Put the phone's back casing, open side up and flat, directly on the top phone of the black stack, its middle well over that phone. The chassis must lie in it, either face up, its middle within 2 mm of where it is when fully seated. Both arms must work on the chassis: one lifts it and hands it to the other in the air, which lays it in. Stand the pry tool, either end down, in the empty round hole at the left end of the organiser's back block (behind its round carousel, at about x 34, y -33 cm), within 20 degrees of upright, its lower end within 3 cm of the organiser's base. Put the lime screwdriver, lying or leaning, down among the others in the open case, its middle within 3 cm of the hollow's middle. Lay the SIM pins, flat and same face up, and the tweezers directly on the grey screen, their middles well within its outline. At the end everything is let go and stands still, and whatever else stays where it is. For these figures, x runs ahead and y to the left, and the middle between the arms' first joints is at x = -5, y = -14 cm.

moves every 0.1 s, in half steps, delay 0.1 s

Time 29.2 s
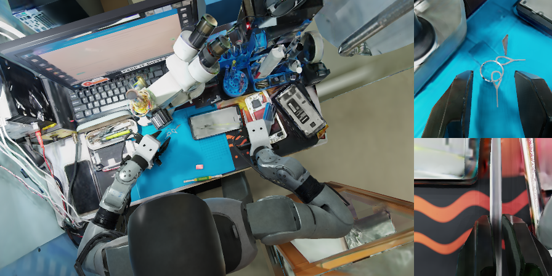C588 R534711259482587545594501535008e573652213 L472709258550556566580499440028e434669186

R463478528502428501493
R467486526500432500493 L504504505
R474494523501436498493 L507510510
R475498524501440498493 L508520516
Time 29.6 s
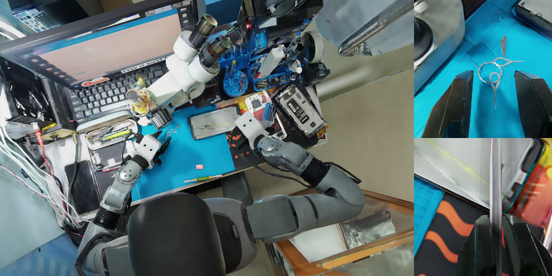C588 R527708263463587533570503571008e574647224 L473709259551556566580498440028e434670187

R477498525501440498493 L507528517
R474500526503442500493 L505526513
R475502529503440500493 L500522507
R477506525504446498493 L496518502
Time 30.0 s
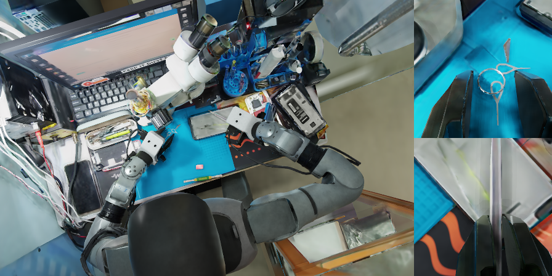C588 R521708266452586517539504592008e572646233 L474713261550556566580498441028e436672189

R482508522504450498493 L497514500
R490512515504470498493 L497510498
R498514513506486499493 L496510495
R499510512 L496510495
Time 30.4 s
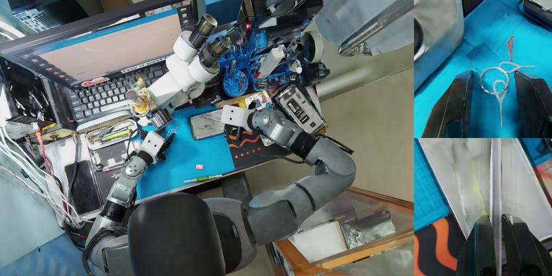C588 R519711267451587506519504598008e569647237 L474714262551555567580499440028e437672189

R498502516506500502493 L496510495
R498498516 L496510495
R500496514 L496510495
R501496513 L496510495
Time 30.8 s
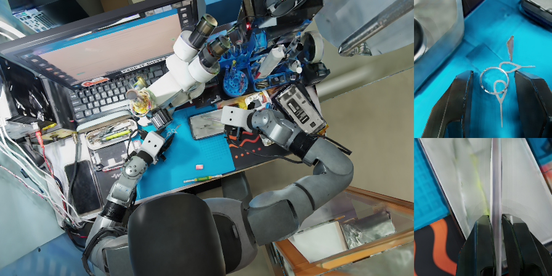C588 R519712268450586506518504598008e569648237 L474714262551554567580499440028e437672189

R501496513 L496510495
R502496511 L496510495
R502496511 L496508495
R500496510 L496508495
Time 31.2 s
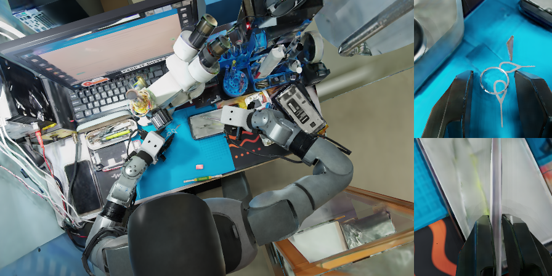C588 R519712268450586507518503598008e569648237 L474714262551554567580499440028e437672189

R501498508 L496508495
R499498504 L498508496
L498506496
L498506496
